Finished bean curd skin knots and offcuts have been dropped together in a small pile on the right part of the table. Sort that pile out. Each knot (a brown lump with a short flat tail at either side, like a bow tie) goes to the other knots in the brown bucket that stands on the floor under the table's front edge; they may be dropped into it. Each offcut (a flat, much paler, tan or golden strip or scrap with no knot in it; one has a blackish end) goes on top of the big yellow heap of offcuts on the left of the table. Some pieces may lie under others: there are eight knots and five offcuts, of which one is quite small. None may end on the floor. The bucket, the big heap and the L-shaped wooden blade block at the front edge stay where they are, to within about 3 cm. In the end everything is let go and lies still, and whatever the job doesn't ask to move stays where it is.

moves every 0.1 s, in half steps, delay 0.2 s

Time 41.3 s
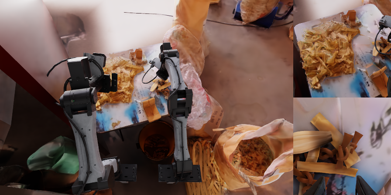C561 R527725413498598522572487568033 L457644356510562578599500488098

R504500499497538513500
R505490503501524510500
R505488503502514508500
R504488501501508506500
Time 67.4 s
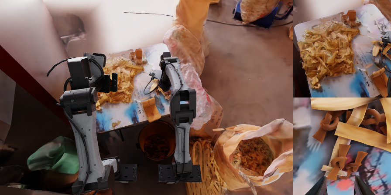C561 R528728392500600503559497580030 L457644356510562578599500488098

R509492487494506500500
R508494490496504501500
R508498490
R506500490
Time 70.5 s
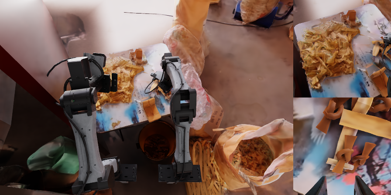C561 R529728390500600501558499581030 L457644356510562578599500488098

R499584504496484499500
R499578504496490499500
R499572502494494500500
R499562502494496500500
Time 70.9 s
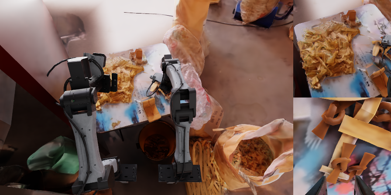C561 R529733391500600503551498586030 L457644356510562578599500488098

R500552500494496500500
R501548496491496498500
R500548494491498498500
R500546492491498498500
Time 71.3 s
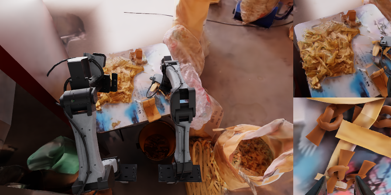C561 R529735392500600504550497587030 L457644356510562578599500488098

R500546492491498498500
R500542492491498498500
R501526496494498500500
R500508500
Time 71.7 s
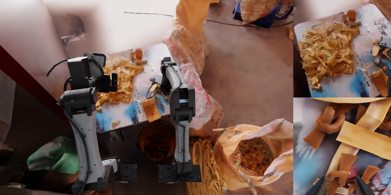C561 R529740391500600501549499587030 L457644356510562578599500488098

hold
R500496502
R500496502
R500496502
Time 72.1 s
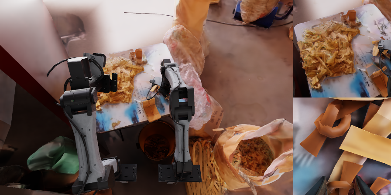C561 R529741391500600499549501587030 L457644356510562578599500488098

R500496502
R500496502
R500496502
R500496502
R500496502
R500496502
R500496502
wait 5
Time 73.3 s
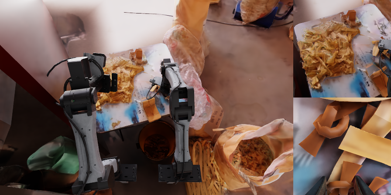C561 R529741392500600500549500587030 L457644356510562578599500488098

hold
R501498498
R503496495
R503496495500500500495
R503496495500500500495
R501496496500500500493
R501496496500500500493
R501496496500500500493
R501496496500500500493
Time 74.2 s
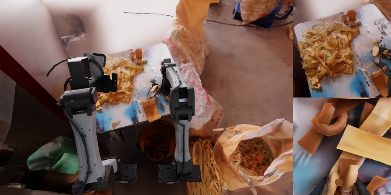C561 R529741392500600500549500587024 L457644356510562578599500488098

R499496496500500500495
R501496496500500500495
R499496496500500500506
R500496498
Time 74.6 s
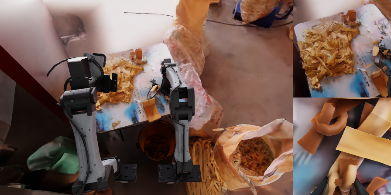C561 R529741391500600500549500587023 L457644356510562578599500488098

hold
hold
R498470500508500500500
R498442500517500502500
R492398502530500503500
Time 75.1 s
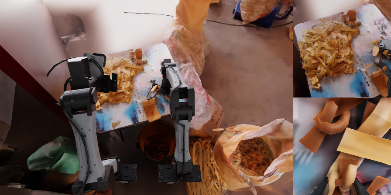C561 R529741390500600499549501587023 L457644356510562578599500488098

R486366512540500504500
R481380515538500505500
R481410513532500504500
R482462511517500502500
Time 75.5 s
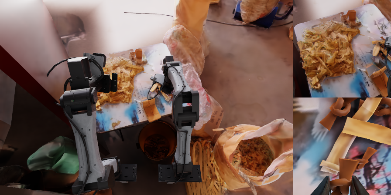C561 R530722389499599515549488586023 L457644356510562578599500488098

R482498511507500502500
R485510512
R486510512
R486510512
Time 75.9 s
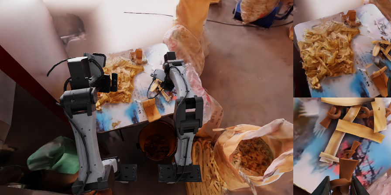C561 R529716388498598520549483586023 L457644356510562578599500488098

R486510512
R488508511
R490510509
R495510505
R499510504
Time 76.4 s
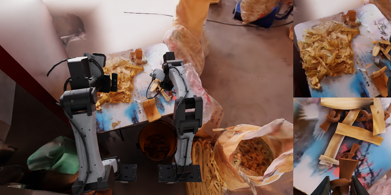C561 R528716389498598522549482585023 L457644356510562578599500488098

R500510502
R500510500
R500506500
hold
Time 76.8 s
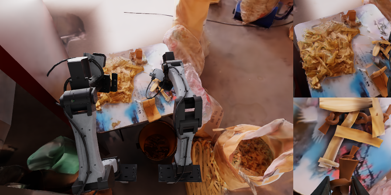C561 R527717390497598522549482585023 L457644356510562578599500488098

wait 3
R499494473498504500500
R497490449498508500500
R494482403494514501500
R489460375499518502500
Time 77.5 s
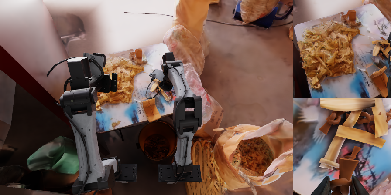C561 R527721385498599517551487585023 L457644356510562578599500488098

R486450363503522503500
R488458363505524505500
R490482362501526504500
R491500362497528505500
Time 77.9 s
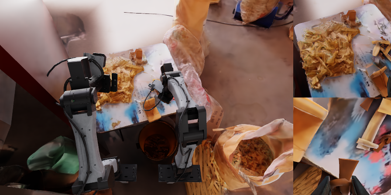C561 R525717362497599514558490581023 L457644356510562578599500488098

R492508372497526503500
R493512382499526504500
R495508417501522504500
R498504443502518501500
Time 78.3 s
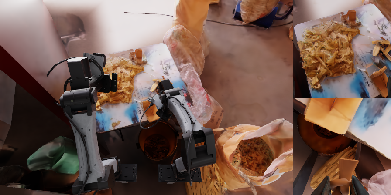C561 R523719342497599510566494575023 L457644356510562578599500488098

R500498475502512501518
R501496487502508501518
R503492495504504501512
R503492497
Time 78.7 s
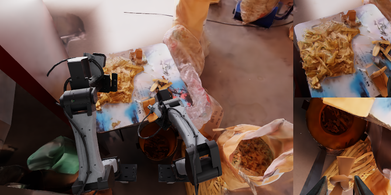C561 R523721335497600509571495570040 L457644356510562578599500488098

R503492497
R501492498
R501492498
R501496498
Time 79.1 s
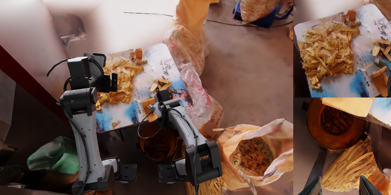C561 R523720335497599511571495570040 L457644356510562578599500488098

hold
hold
hold
R507494527498504499496
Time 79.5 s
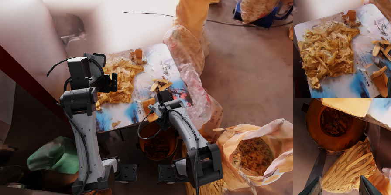C561 R523720335496599512572494570040 L457644356510562578599500488098

R514486554498506499500
R522480604493512498500
R532478641493516498500
R534488658491518498500
R538500656489516499500
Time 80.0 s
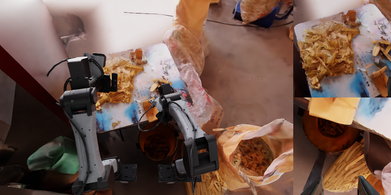C561 R525717348498599510576495564037 L457644356510562578599500488098

R538516647487516497500
R539526643485516498500
R536542625485516498500
R536552608483516498500
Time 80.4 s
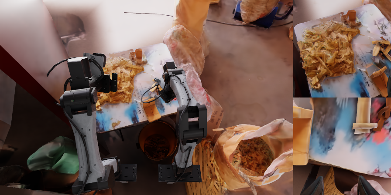C561 R531719380499600508583496555037 L457644356510562578599500488098

R529550567483514498500
R524542539485510498500
R518526506487506497500
R514514497489504499500
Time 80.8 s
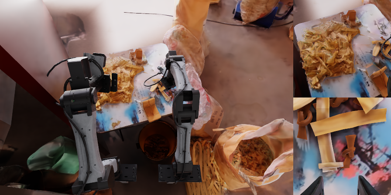C561 R534726393500600504586498551037 L457644356510562578599500488098

R513510495493504498500
R512510497493504498500
R512512499493502498500
R512512499493502498500
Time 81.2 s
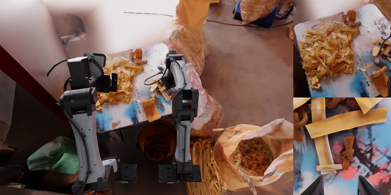C561 R534726393500600502587499550037 L457644356510562578599500488098

R512514499
R509510496
R506504499
hold
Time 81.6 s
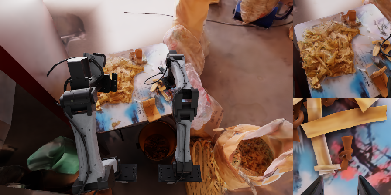C561 R536728393501600499587500549037 L457644356510562578599500488098

hold
hold
hold
hold
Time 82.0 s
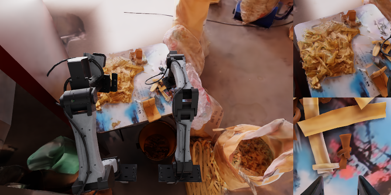C561 R536728393501600499587500549037 L457644356510562578599500488098

R500514502
R503526503
R505550505
R509574504
R507576504
R504566509
R501544512506498500500
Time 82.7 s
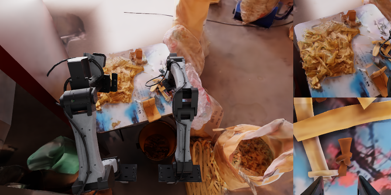C561 R537736392501600497588500548037 L457644356510562578599500488098

R501530510506498500500
R500520506504498501495
R499514504504498501495
R500510502502498501493
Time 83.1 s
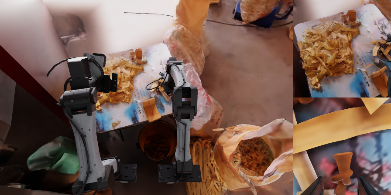C561 R537741393501600499588500548035 L457644356510562578599500488098

R500510498500498502493
R500508500500498500493
R500508498500498500493
R500486498504498501493
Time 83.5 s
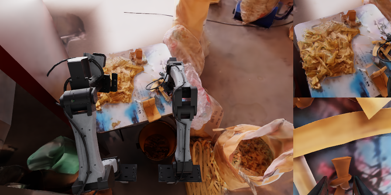C561 R537741394501600500588499548025 L457644356510562578599500488098

R500466498511498501493
R495428495519498501493
R488394495526500504493
R478364502534500504495
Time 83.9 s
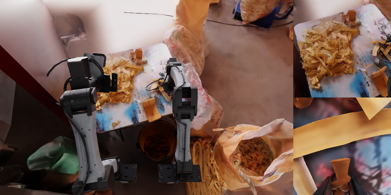C561 R537741392501600500587499549019 L457644356510562578599500488098

R469350508540500504506
R468376504534500504500
R465408499526500504500
R470448497516500504500
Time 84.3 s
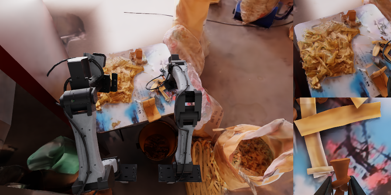C561 R536723392500599515587492548019 L457644356510562578599500488098

R479468499509502504500
R486472502509502502500
R486470503511502503500
R486470503511502503500
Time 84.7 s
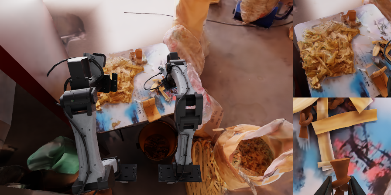C561 R534721391500599517587492549019 L457644356510562578599500488098

R486468503509502504500
R487466507511502501500
R489474507509500502500
R493484506
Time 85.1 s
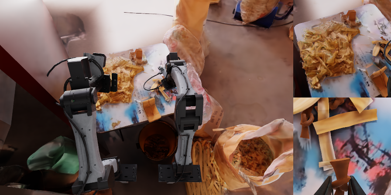C561 R533719390500598519587491548019 L457644356510562578599500488098

R499494504
hold
hold
hold
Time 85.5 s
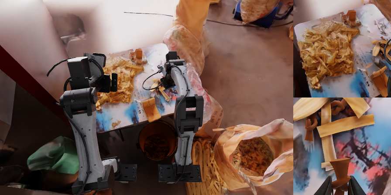C561 R532717391499598522587490548019 L457644356510562578599500488098

R498496476499510502500
R493492450497520505500
R487490400492538508500
R478488367490550511500
R476496349488558511500
R478504349488564511500
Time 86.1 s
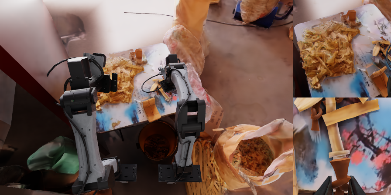C561 R530714375499598519594495533019 L457644356510562578599500488098

R481518352488568511500
R481530352486570512500
R483536362486568510500
R484538374488564509500
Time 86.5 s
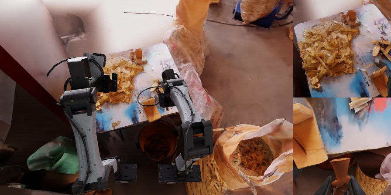C561 R527714353498599516600501507019 L457644356510562578599500488098

R491536407489552507500
R495532433491542504500
R499522465492528502518
R501518481494516500518
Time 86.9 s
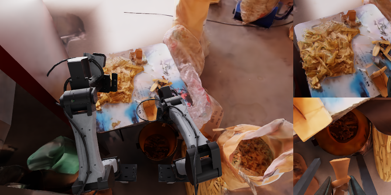C561 R524718336497599513598506482019 L457644356510562578599500488098

R503516489493508498512
R506516490493504498500
R505516488493502496500
R505516488495502495500
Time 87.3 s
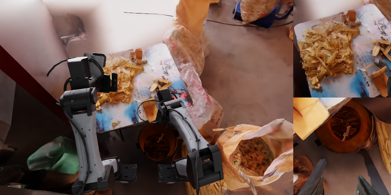C561 R524718335496599513597507475036 L457644356510562578599500488098

R506514490495500495500
R504510493
R504506499
R504506499
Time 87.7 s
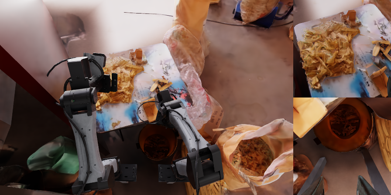C561 R524719334496599512597506475036 L457644356510562578599500488098

R504504499
R504502499
hold
hold
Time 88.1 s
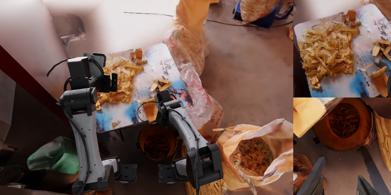C561 R524720334497599511597506475036 L457644356510562578599500488098

R510492531498512499495
R517484560496526501495
R527478615494548501493
R538472656494566501494
R542488673492576502500
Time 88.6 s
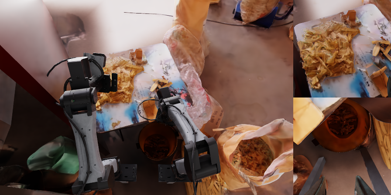C561 R526720341499600508594504466030 L457644356510562578599500488098

R546504670490580502500
R545526643488578501500
R542538623488574501500
R531538581488560501500
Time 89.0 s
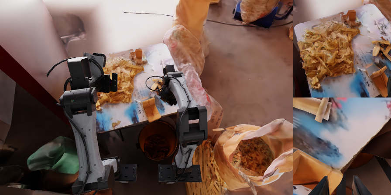C561 R532721371500600505575503434026 L457644356510562578599500488098

R523530548490546501500
R514510515492530500500
R511496503496520501500
R510492498498512500500
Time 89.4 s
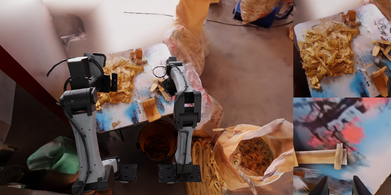C561 R535729382501600500558499419026 L457644356510562578599500488098

R510492498498508500500
R510492498498508500500
R510492498498506500500
R508492500
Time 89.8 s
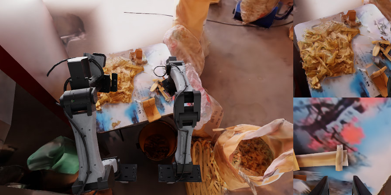C561 R535728382501600499556499417026 L457644356510562578599500488098

R504494501
hold
hold
hold
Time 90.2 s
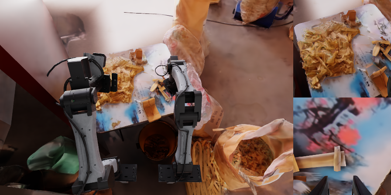C561 R537727382501600499554499416026 L457644356510562578599500488098

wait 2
R501514506500502500500
R503528512500504500500
R506550515500506500500
R507568519500508500500
R508568515502506501500
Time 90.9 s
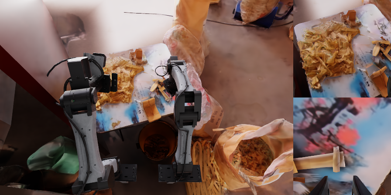C561 R537730382501600498553498415026 L457644356510562578599500488098

R504564507
R503550505
R500536508
R500528506
